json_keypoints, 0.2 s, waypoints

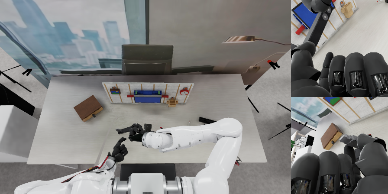R 339 66 222, 86 2 -52, 16 -96 23, 15, tips -13 -135 190, -5 -155 188, -19 -118 105, -9 -115 98, 5 -116 88. L 283 139 154, 92 -34 21, 13 -25 -96, 28, tips -20 137 200, -14 167 193, -13 122 113, 1 121 103, 13 122 91. Camera 22 -5 1233, 45 1 -89, -2 -100 -2
{"right": {"points": [236.8, 63.6, 283.9, 336.7, 82.3, 217.7, 342.2, 49.2, 225.8], "thumb": [-13.1, -135.5, 189.6], "index": [-5.4, -155.1, 187.8], "middle": [-19.1, -117.5, 104.6], "ring": [-8.5, -115.4, 98.4], "little": [4.7, -116.2, 88.0]}, "left": {"points": [173.4, 180.1, 128.6, 286.3, 133.2, 131.3, 280.0, 144.9, 177.0], "thumb": [-19.7, 137.5, 199.6], "index": [-13.6, 167.3, 192.6], "middle": [-12.9, 121.8, 113.3], "ring": [1.4, 121.0, 102.8], "little": [13.3, 122.0, 90.5]}}

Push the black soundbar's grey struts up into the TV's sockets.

{"right": {"points": [234.5, 62.4, 285.3, 336.9, 75.4, 223.2, 340.4, 56.4, 228.2], "thumb": [-13.2, -135.7, 189.5]}, "left": {"points": [181.6, 169.1, 135.2, 295.8, 124.8, 137.0, 289.4, 138.0, 184.4], "thumb": [-19.4, 137.6, 199.5], "index": [-13.5, 167.2, 192.6], "ring": [1.2, 121.0, 102.6], "little": [13.2, 122.0, 90.4]}}
